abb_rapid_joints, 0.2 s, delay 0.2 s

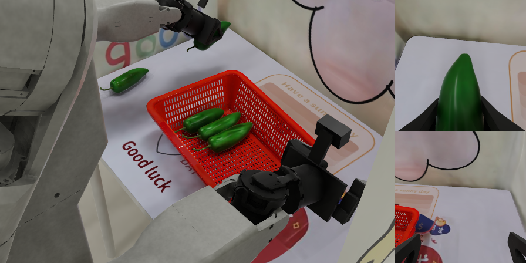R joints 32 -4 -3 125 -4 -26 0, 439 -257 269, 92 -2 -38, -1 -100 2, 89. L joints 11 26 -19 -78 38 31 -17, 696 314 134, 76 5 -65, 6 -100 0, 39. Torso joints -157. Base. Head 0 61. Camera -76 -506 870, 47 54 -70, 75 -66 0
T_ROB_R: MoveAbsJ [31.8,-3.8,-3.5,125.2,-3.6,-26.0,0.0], vmax, fine, tool0;
T_ROB_R: g_MoveTo 88.9;
T_ROB_L: MoveAbsJ [11.5,25.7,-18.9,-77.5,38.5,30.9,-16.6], vmax, fine, tool0;
T_ROB_L: g_MoveTo 38.8;
Set_torso [-157.5];
Set_base [0.0,0.0,0.0];
Set_head [0.0,61.5];

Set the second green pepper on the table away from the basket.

T_ROB_L: MoveAbsJ [19.5,24.8,-21.1,-60.1,38.6,31.4,-11.3], vmax, fine, tool0;
T_ROB_L: g_MoveTo 33.5;
Set_base [-0.2,0.1,0.0];
